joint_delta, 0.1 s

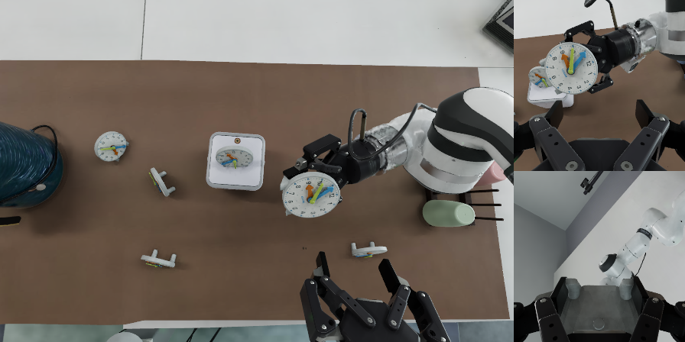R joints 8 20 -1 -106 87 70 12, 491 -58 342, -41 90 17, -73 -21 -65, 69. L joints -12 1 -58 -95 42 113 -70, 393 -128 417, 66 -5 -75, -13 -99 -5, 86. Camera 467 7 765, 14 -1 -99, 0 -100 1

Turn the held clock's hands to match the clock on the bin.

R501493499494499503501479 L500495503497498501501500
